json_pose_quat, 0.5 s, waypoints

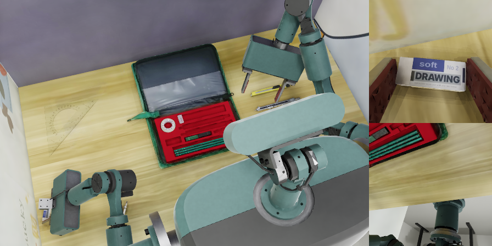R 376 -200 194, -32 38 -87, -53 -83 -18, 86. L 318 447 23, 19 62 -76, 96 -29 1, 43. Camera -129 213 1196, 43 -16 -89, -35 -94 0
{"right": {"position": [0.376, -0.200, 0.194], "rotation": [0.149, -0.934, 0.249, 0.209], "gripper": 0.086}, "left": {"position": [0.318, 0.447, 0.023], "rotation": [0.201, -0.752, -0.562, -0.280], "gripper": 0.043}}

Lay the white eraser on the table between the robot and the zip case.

{"left": {"position": [0.325, 0.397, 0.079], "rotation": [0.186, -0.787, -0.517, -0.280], "gripper": 0.032}}
